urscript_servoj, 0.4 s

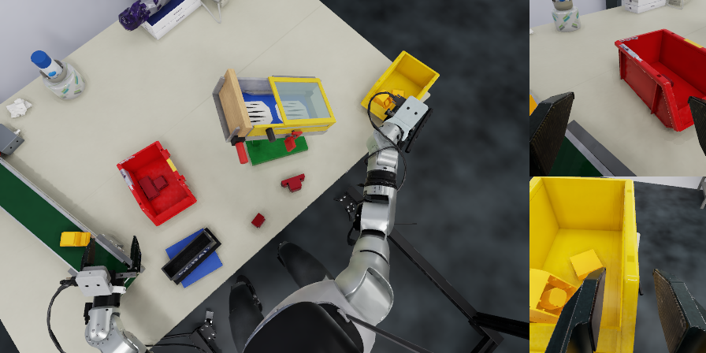R joints -26 -46 -41 47 30 19 -31, 221 -558 64, 22 -92 -33, -97 -23 1, 35. L joints -21 38 12 1 -24 21 -42, 366 195 116, 83 -53 -16, -54 -84 -4, 82. Camera 136 -33 823, 21 -16 -96, -60 -80 0
servoj([-0.4481, -0.8045, -0.7069, 0.8174, 0.5288, 0.3295, -0.5362]) # right
rq_move(146) # right
servoj([-0.3678, 0.6634, 0.2164, 0.0223, -0.4275, 0.3679, -0.7378]) # left
rq_move(0) # left

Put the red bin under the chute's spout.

servoj([-0.1487, -0.7242, -0.7844, 0.1024, 0.7378, 0.7790, -0.6450]) # right
rq_move(143) # right
